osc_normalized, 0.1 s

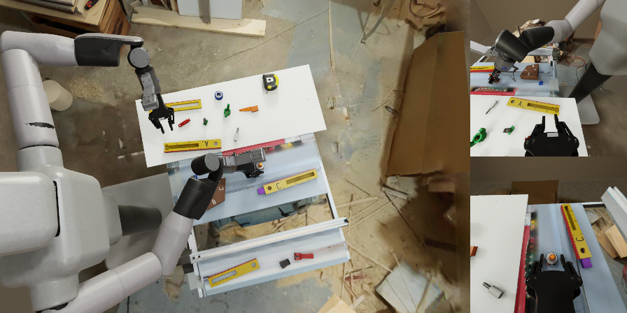R 586 69 23, 70 -7 -71, -10 -99 0, 43. L 289 266 105, 4 -71 -70, -100 -6 1, 24. Camera 460 -84 1135, 4 18 -98, 97 -23 0

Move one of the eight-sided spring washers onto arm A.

[0.000, 0.010, -0.020, 0.006, 0.004, -0.001, -0.20, 0.000, 0.000, 0.000, 0.000, 0.000, 0.000, 0.29]
